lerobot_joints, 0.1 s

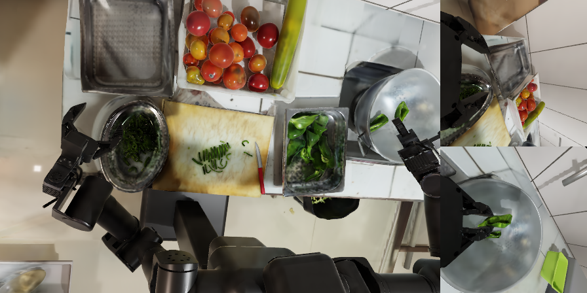R joints 54 -91 -39 -89 -126 21 -34, 477 -631 244, 51 -30 -81, -62 -78 -10, 29. L joints 4 8 48 -129 -30 47 -91, 370 443 272, 75 -32 -59, -38 -92 2, 103. Camera 385 339 1195, -8 -26 -96, 14 -96 25
{"right_j1.pos": 53.7, "right_j2.pos": -90.6, "right_j3.pos": -38.5, "right_j4.pos": -88.8, "right_j5.pos": -125.9, "right_j6.pos": 20.7, "right_j7.pos": -33.5, "right_grip.pos": 28, "left_j1.pos": 4.4, "left_j2.pos": 7.7, "left_j3.pos": 47.7, "left_j4.pos": -128.9, "left_j5.pos": -30.3, "left_j6.pos": 46.8, "left_j7.pos": -91.4, "left_grip.pos": 100}

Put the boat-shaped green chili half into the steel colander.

{"right_j1.pos": 60.4, "right_j2.pos": -98.8, "right_j3.pos": -34.3, "right_j4.pos": -82.5, "right_j5.pos": -130.8, "right_j6.pos": 13.7, "right_j7.pos": -27.0, "right_grip.pos": 23, "left_j1.pos": 4.4, "left_j2.pos": 7.7, "left_j3.pos": 47.7, "left_j4.pos": -128.9, "left_j5.pos": -30.3, "left_j6.pos": 46.8, "left_j7.pos": -91.4, "left_grip.pos": 100}
